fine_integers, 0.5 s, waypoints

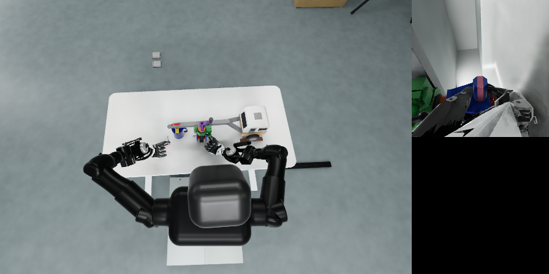R 444 -8 45, 87 48 -9, -12 3 -99, 19, tips -17 122 198, -18 161 214, -29 117 165, -49 121 160, -70 124 156. L 382 233 74, 60 -70 -39, -5 45 -89, 21, tips 20 109 206, 21 161 209, 30 114 158, 51 119 153, 72 125 149. Camera 2 26 1207, 35 -1 -94, 0 -100 1
44440,-750,4486,-14404,9313,-7409,1945,-1736,12176,19782,-1777,16073,21416,-2867,11716,16484,-4942,12113,15992,-6983,12407,15552,38250,23319,7427,-5009,22051,-13360,2128,1966,10863,20597,2149,16118,20909,3016,11427,15758,5095,11927,15303,7168,12457,14882

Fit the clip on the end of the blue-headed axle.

44449,-760,4486,-14386,9314,-7422,0,-1733,12096,19813,-1776,16084,21416,-2867,11716,16484,-4942,12113,15991,-6983,12407,15551,35469,11658,6166,-5843,20318,-17725,0,1964,10858,20598,2150,16109,20908,3008,11428,15737,5095,11927,15302,7168,12456,14882
